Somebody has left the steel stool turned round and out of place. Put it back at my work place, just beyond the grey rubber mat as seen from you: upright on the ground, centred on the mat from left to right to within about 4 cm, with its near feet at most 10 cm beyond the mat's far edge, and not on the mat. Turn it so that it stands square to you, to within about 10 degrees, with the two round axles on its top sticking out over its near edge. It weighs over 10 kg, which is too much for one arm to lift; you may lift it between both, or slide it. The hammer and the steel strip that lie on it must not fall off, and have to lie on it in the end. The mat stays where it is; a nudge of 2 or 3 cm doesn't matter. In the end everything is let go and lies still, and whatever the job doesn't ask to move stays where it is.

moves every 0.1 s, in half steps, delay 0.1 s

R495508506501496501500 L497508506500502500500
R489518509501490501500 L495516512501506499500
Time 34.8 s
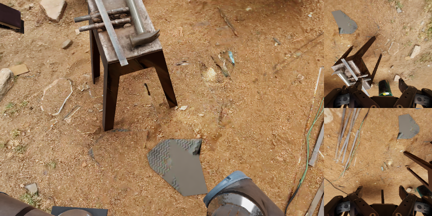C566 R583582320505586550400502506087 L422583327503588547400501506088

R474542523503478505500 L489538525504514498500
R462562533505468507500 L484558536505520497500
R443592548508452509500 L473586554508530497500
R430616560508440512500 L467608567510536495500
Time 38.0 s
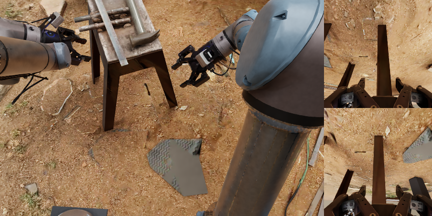C566 R506686360424559473534500406075 L426680388569568525469496595076

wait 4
R496504499 L502504504
R490508496 L506508505
R476518494501502501490 L513518512500502500490
R465526491501502501490 L522528517500502500490
R455534487501502501484 L528536523500502500484
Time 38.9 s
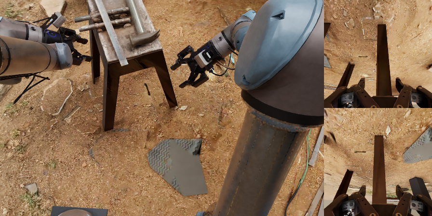C566 R504688360424558473534501406075 L427682389569568525469496595076

R451538486500502500485 L533540527500502500484
R455534487500502500491 L530536524500500500487
R463530488500502500492 L525532520500500500492
R473520492 L516522515500500500495
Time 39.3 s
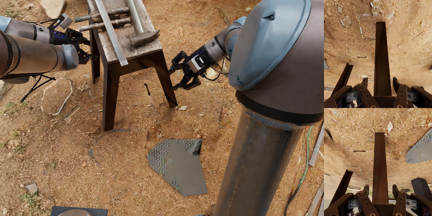C566 R499692358423558474533501406060 L430686391569568525470496595062

R484514494 L510514509
R490508496 L506506505
R494504497 L503502503
hold
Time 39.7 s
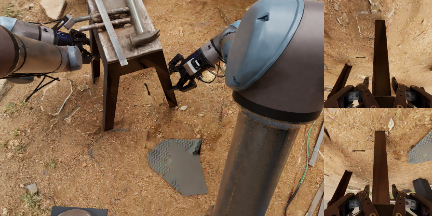C566 R497694358423558474533501406058 L432688393569568525470496595059

hold
hold
hold
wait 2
R501498499499500501488 L500500500500500500488
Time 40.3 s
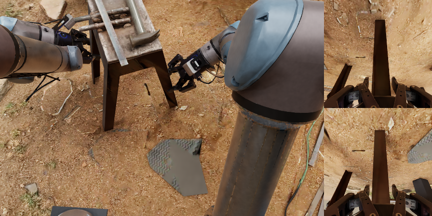C566 R496694357423558474533501406058 L432688393569568525470496595059

R501496499499498501488 L500498503499500501488
R500496497499498501460 L502498504499500501460
R500496497499498501460 L502498504499500501460
R500496497500500500460 L503496505500500500460
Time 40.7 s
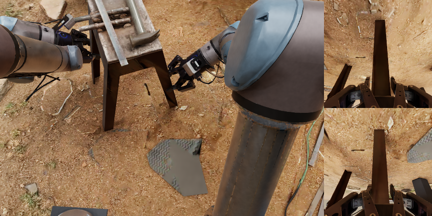C566 R496694357423558473533501406046 L432688393569568524470496595047

R499498499500500500460 L503496503500500500460
R500496497500500500461 L503492505503500500460
R500496497503500500461 L503488505507500498460
R500492500504500498461 L503484508508500497460
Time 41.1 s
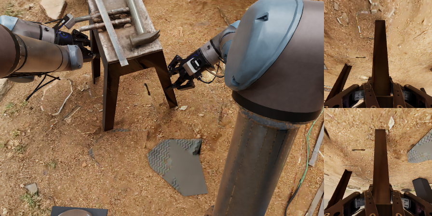C566 R496693357423558474533501406039 L432688393569568524470496595042

R500490500507502498490 L505482510511502497490
R500488503508500497490 L506478511512502495490
R500486506508500497490 L506476511512500495490
R503486508508500497490 L506476508510500495490
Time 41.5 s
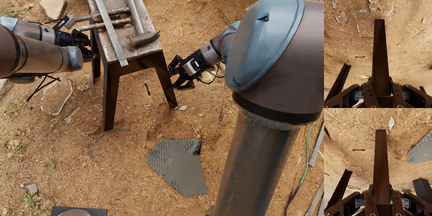C566 R496693357423558474533502406039 L433688393570567526470494595041

R506484508508498497490 L506478505508498497490
R509484511507496498490 L507480504508496497490
R512484514506496500490 L509480502507494495490
R515484516506494500490 L507482501505494497490
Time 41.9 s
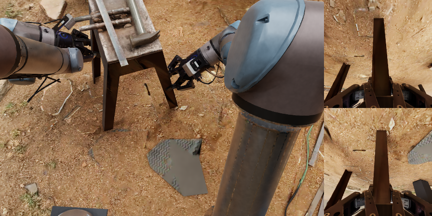C566 R496693357424559475533503406039 L433687394570566527469493595041

R518484519506492500490 L508482500505492497490
R521484522506492500490 L510482498505492497490
R522482523506490500490 L511482497505492497490
R524482524506490500490 L512482495505490497490
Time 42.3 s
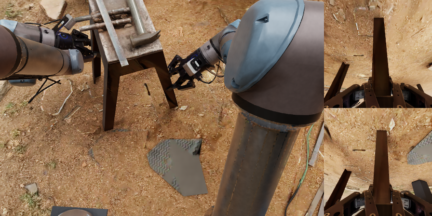C566 R497693357424560473536503407039 L433687393570565530467492594040

R525482526506490500490 L512482495504492498490
R527480527506490500490 L514482496504492498490
R526480528506490500490 L514482496504492498490
R524480530506492500490 L514482496504492498490
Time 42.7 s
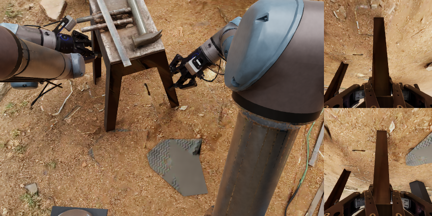C566 R498693358425560471538503408039 L434687393569565532464492593040

R529478531506490500490 L515482495504492498490
R529478534507490498490 L517480493504490498490
R532478534507488498490 L518480492503492497490
R527476535506490500490 L517480496503492497490
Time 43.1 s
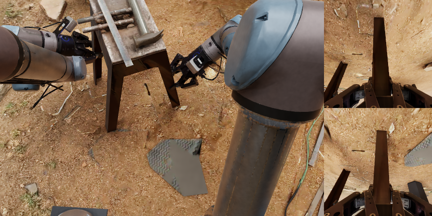C566 R499693358426560469541503409039 L434686392567565535460492591039

R529476537506490500490 L517482496503494497490
R532474539507486498490 L518482495503494497490
R529474539508488500490 L517484496504494498490
R526474537508490500490 L515484495504494498490
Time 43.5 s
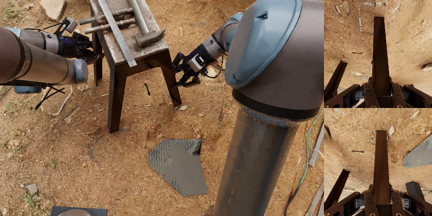C566 R501693359427560467543503410039 L435686392567565537458492591039

R529472539508488500490 L517484493504492498490
R500500500500500500490 L500500500500500500490
R500500500 L500500500500500500490
R507492498 L495500509
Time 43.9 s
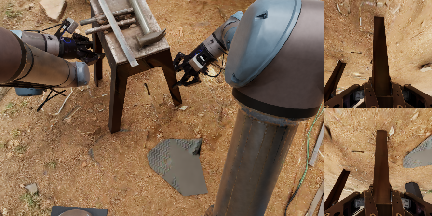C566 R501693359428560466544503410039 L436686391565565539456491589039

R513484501 L492500509
R514482502 L491500508
R509482511 L489500498
R501484517 L494498489
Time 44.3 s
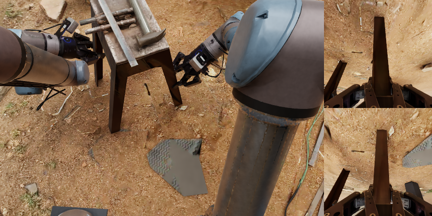C566 R501692359427560466544502410039 L436686392566565537457492590039

R491486525 L505496486
R483486531 L515496486
R480486531 L522498496
R483486528 L525498509
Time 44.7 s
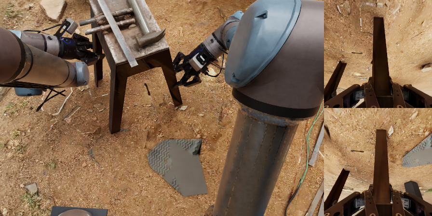C566 R502693358428560465545502411039 L436686391565565539456491589039

R491484525 L517498518
R498484517 L507498517
R508482509 L492498515
R508482509 L488498511
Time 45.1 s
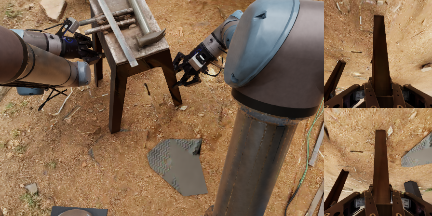C566 R501693359428560464545500411039 L437686392565565539456492589039

R508484509 L488498511
R508484509 L488498511
R508486509 L489496509
R509486508 L489496509
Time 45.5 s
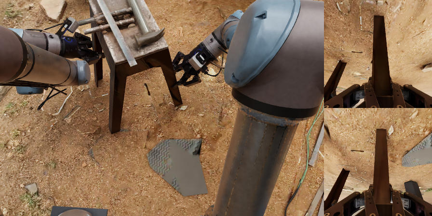C566 R501692359428559465544501410039 L437686392566565537456493590039

R509488508 L492496509
R510488507 L491496508
R510490507503500500532 L491494508503500500534
R500500500500500500532 L500500500500500500534
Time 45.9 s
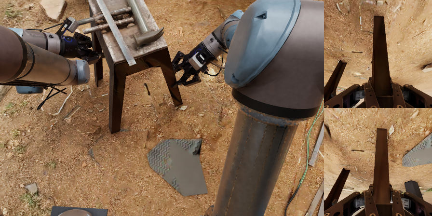C566 R501692359427559465544502410039 L437686392566565537457493590039

R500500500500500500533 L500500500500500500534
R492500503500500500532 L507500493500500500534
R489500503500500500526 L508500491500500500533
R489500503500500500512 L509502490500500500518
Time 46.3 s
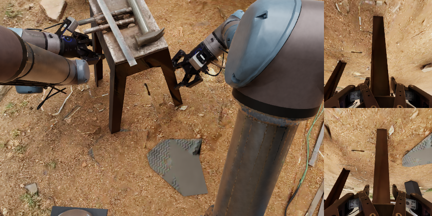C566 R501692359427559465544502410072 L437686392566565537457493590069

R492500503 L507500493
R496500504 L504500496
R497500503
hold
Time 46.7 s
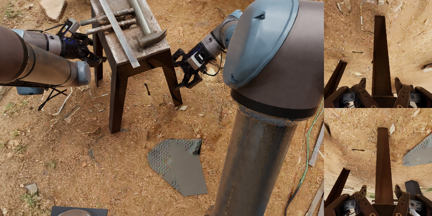C566 R500692359427559465544502410072 L437687391566565537457493590073

hold
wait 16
R504498501500506500500 L493498496
R506496503500510500500 L485496492
R512490505501524501509 L472494480
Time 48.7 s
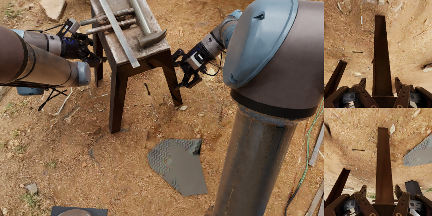C566 R500692359427559465544502410072 L437686391566565537457493590073

R515486508501534501509 L460490467
R519482506506552503513 L456492442499502499507
R520482505507564504513 L454492419497502497507
R523482499509576505506 L473498390496504496508
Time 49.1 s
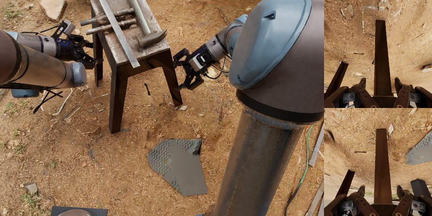C566 R502691360422559478529503404081 L432685387567565537457493590073

R521482495510584507505 L490502367494504495508
R521484489512588508500 L514510343493504493505
R518484486513590509500 L533514328493506493500
R512488484515592508500 L548518317493506493500
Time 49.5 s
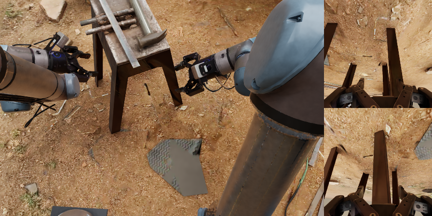C566 R504690360419558509494507400085 L432686370569564534458496591080

R509492484515594508500 L556520311492506491500
R505500483513596506500 L562520320492508491500
R499506483513602504500 L566520331492506491500
R496512486513608504500 L569520360493506493500
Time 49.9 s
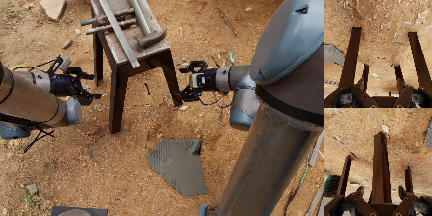C566 R506690359425556535465511407085 L438689349572563530461500592080

R492514485513614504500 L570520389494504495500
R490516491513618504490 L571520430496504496493
R489516498514620505490 L570518464497502497493
R489512503513612506483 L563516489499502499490
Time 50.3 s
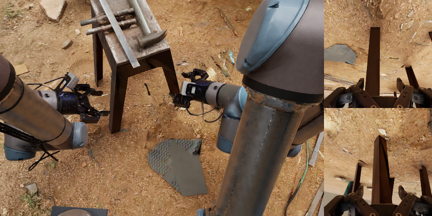C566 R505694359442558558437514423085 L447691337574562528463503593080

R489508509515600508483 L558516507
R493502510513576509487 L546512512500500500492
R494500513510552507488 L537510512500500500495
R496500510506530505495 L523506510
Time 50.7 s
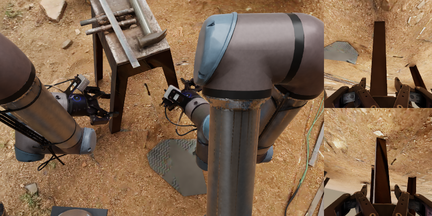C566 R504696360466554577414516451069 L453692337574562527463503593071

R496500507503516503495 L514504505
R496500504501508501500 L507502504
L504502501
hold
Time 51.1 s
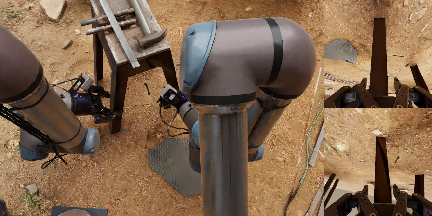C566 R504696360473552581410516460064 L455693338574562527463503593069

hold
hold
hold
hold
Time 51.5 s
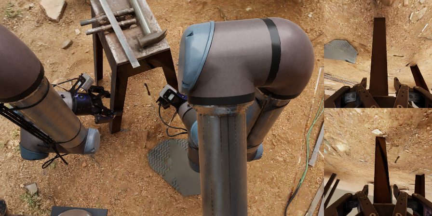C566 R504696361474552581409516461064 L455693338574562527463503593069

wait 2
R499502499500500500494 L501500496500500500490
R494502500500500500494 L503502494500500500490
R494502500500500500484 L504502496500500500480
R495502503500500500484 L504502496500500500480
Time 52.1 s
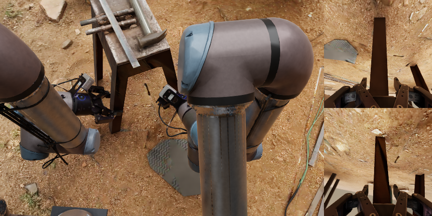C566 R504696361474552581409516461061 L455693338574562527463503593066

R497502503500500500489 L503500497500500500485
R499502501500500500490 L503500497499500499491
L501500499499500499495
hold
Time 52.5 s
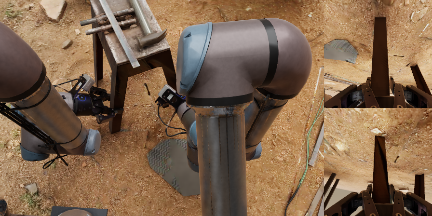C566 R503696361474552581410516460047 L456693338574562527463503593048

hold
hold
hold
hold
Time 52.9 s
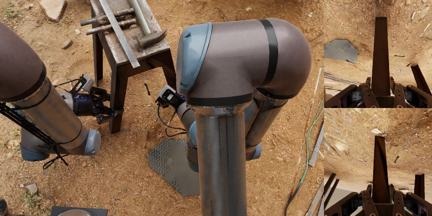C566 R503696361474552581409516461047 L456693338574561527463504593049

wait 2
R495498512500500500460 L507500504501500501460
R495498512500500500460 L509500505501500501460
R495498512500500500460 L509500502501500501460
R496496510 L506500503
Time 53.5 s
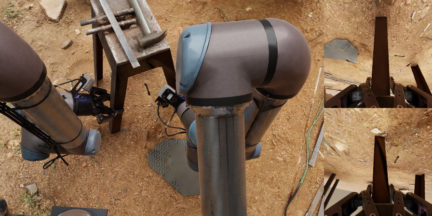C566 R503697362474552581409516461038 L457693338574561527463504593041

R495496506500500500461 L503500503500500500460
R499494499500500500461 L500498497501500501462
R499494499500500500461 L500498497501500501462
R499494499 L500498497501500501462
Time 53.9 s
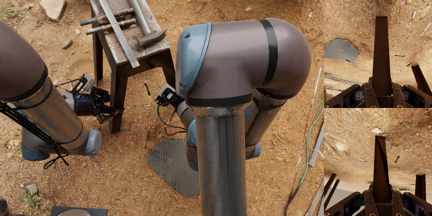C566 R503697362474553581409516461038 L457693338574561527463504593039

R499494499
R499494499
R499492499
R497492500
R496492504 L510498504
R496492504 L511498502
R496490507 L513496504
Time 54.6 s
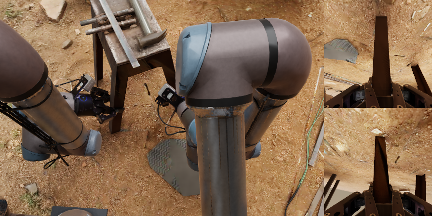C566 R503697362475553581409516461038 L457693338574562527463504593039

R495488509504498501490 L513494504
R495484509 L512492505
R495480509 L510488507
R495474509 L509484508500502497490
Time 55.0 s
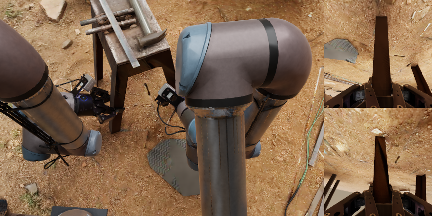C566 R503697362475553581409516461038 L457693338574562527462504593039

R492470509503498500490 L505480510
R491466510501498499490 L502476510498502493490
R491466513500498497490 L501472511495502493490
R491468516498498496490 L502470513497502492490
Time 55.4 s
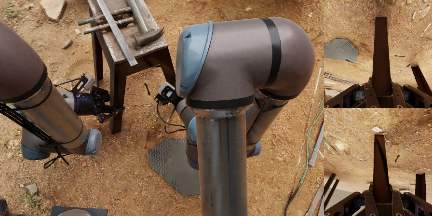C566 R503695363474553581409516461038 L457693338574562526462505593039

R492466517497498495490 L502468513497500492490
R494466519495498493490 L505468512497500492490
R497464519497496495490 L509468511498498493490
R501464520497494495490 L515470508500496494490
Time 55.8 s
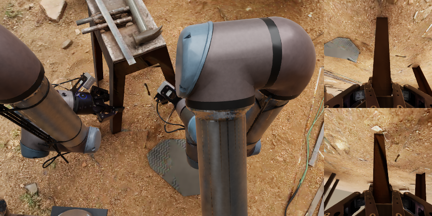C566 R502695363474555580410516460038 L457692338575562525463508592039

R507464519500492497490 L522470506500494494490
R509468516504492498490 L527470506500492494490
R515470516504492498490 L531470501500492494490
R516470515504490498490 L533474500504494496490
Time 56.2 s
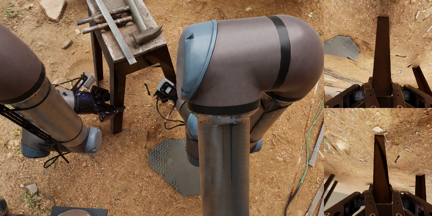C566 R502694364473557578411516458038 L458692338575562525461509592039

R521470516506490500490 L537474498504492496490
R521474513506490500490 L537478495504492496490
R521474513506488500490 L535482494503492497490
R525474514506490500490 L538482494503492497490
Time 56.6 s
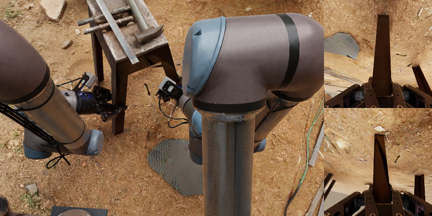C566 R504693364471557577412516455039 L460691338575561527459510591039

R524476516506492500490 L538482494504490498490
R526476518506494500490 L544482493504488498490
R526476518506490500490 L542480492504490498490
R524478516506490500490 L536482492503492497490
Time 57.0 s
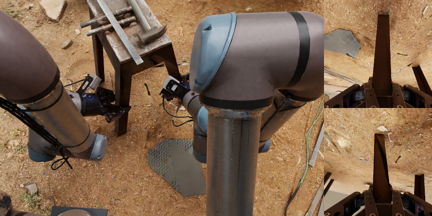C566 R506693365469557576414517452038 L464690337573561531455510589039

R521480513504490498490 L532486494503492497490
R518482513504492498490 L531490493503494497490
R518482513503492500490 L529490494503494497490
R516482515503492500490 L529492494503494497490
